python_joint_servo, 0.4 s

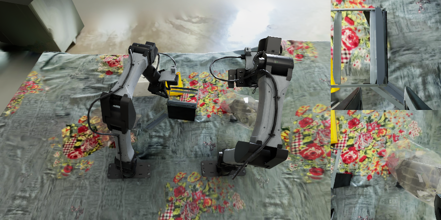R joints -13 77 100 -85 -6 -10, 269 -265 318, 48 0 -88, -2 -100 -1, 98. L joints -17 108 108 -90 33 85, 303 32 214, -16 -52 -84, -98 21 6, 44. Camera -192 35 918, 49 1 -87, -2 -100 -2
right.servo_j([-0.231, 1.337, 1.741, -1.488, -0.109, -0.178])
right.gripper.move(0.098)
left.servo_j([-0.293, 1.877, 1.878, -1.578, 0.579, 1.476])
left.gripper.move(0.044)

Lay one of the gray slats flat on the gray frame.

left.servo_j([-0.285, 1.881, 1.898, -1.585, 0.578, 1.480])
